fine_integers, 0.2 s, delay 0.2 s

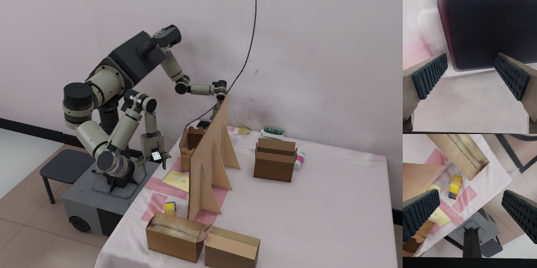R 329 -438 382, -1 -1 -100, -69 -72 2, 76. L 307 525 17, -14 36 -92, -98 4 17, 60. Camera 886 -1413 1325, -28 78 -56, 94 34 0
32921,-43849,38220,28988,-11634,-114,7560,30674,52519,1668,-19998,21587,5558,5967

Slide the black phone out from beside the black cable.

32921,-43849,38221,28988,-11634,-114,7560,30099,52550,1668,-20082,21526,5577,7210
